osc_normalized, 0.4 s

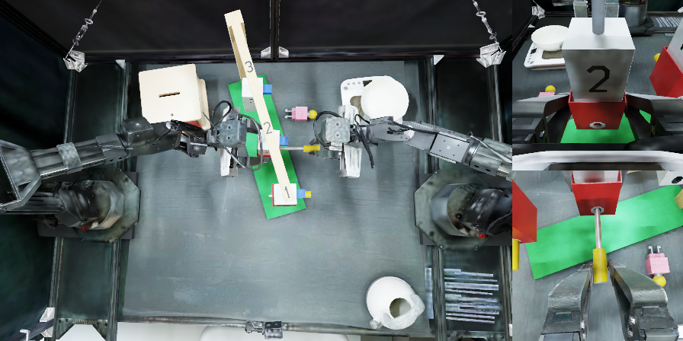R 138 -94 144, 0 72 -69, 100 -2 -2, 15. L 140 15 153, -2 -89 -45, -100 2 0, 49. Camera 3 2 851, 11 5 -99, 1 -100 -5

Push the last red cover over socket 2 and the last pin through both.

[0.003, 0.043, -0.002, 0.000, 0.000, 0.000, 1.00, 0.000, 0.000, 0.000, 0.000, 0.000, 0.000, -0.16]
